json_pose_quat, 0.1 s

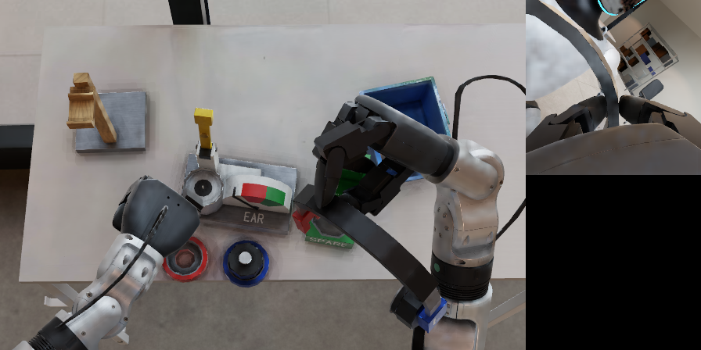R 242 -57 384, -72 69 -9, 38 50 78, 9, tips -23 79 126, -23 96 123, -56 47 56. L 312 127 84, 22 22 -95, 69 -72 -1, 42, tips 13 52 126, 11 101 132, 44 34 51. Camera 39 1 1029, 34 -1 -94, -3 -100 0
{"right": {"position": [0.242, -0.057, 0.384], "rotation": [0.456, 0.048, -0.737, -0.497], "gripper": 0.009, "thumb": [-0.023, 0.079, 0.126], "index": [-0.023, 0.096, 0.123], "middle": [-0.056, 0.047, 0.056]}, "left": {"position": [0.312, 0.127, 0.084], "rotation": [0.062, -0.916, -0.368, -0.145], "gripper": 0.042, "thumb": [0.013, 0.052, 0.126], "index": [0.011, 0.101, 0.132], "middle": [0.044, 0.034, 0.051]}}

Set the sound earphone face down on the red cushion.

{"right": {"rotation": [0.456, 0.049, -0.738, -0.496], "gripper": 0.000, "index": [-0.023, 0.097, 0.123]}, "left": {"position": [0.308, 0.122, 0.080], "rotation": [0.061, -0.911, -0.379, -0.148], "gripper": 0.024}}
